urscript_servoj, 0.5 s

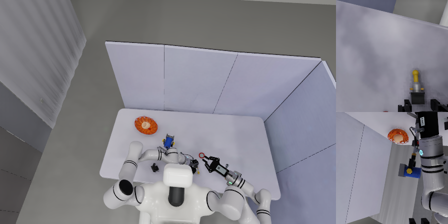R joints -36 85 -95 -105 -33 -69 239, 224 -158 333, 56 83 -1, -82 54 -19, 14. L joints -66 -116 151 72 125 44 -105, 271 -137 36, 11 -47 -88, -32 82 -48, 40. Camera -119 42 1399, 50 1 -86, 6 -100 2
servoj([-0.6233, 1.4863, -1.6663, -1.8355, -0.5756, -1.2021, 4.1643]) # right
rq_move(200) # right
servoj([-1.1500, -2.0165, 2.6278, 1.2561, 2.1898, 0.7761, -1.8364]) # left
rq_move(95) # left

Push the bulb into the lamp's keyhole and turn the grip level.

rq_move(199) # right
servoj([-1.1870, -2.0420, 2.6833, 1.1750, 2.1389, 0.6929, -1.8213]) # left
rq_move(97) # left
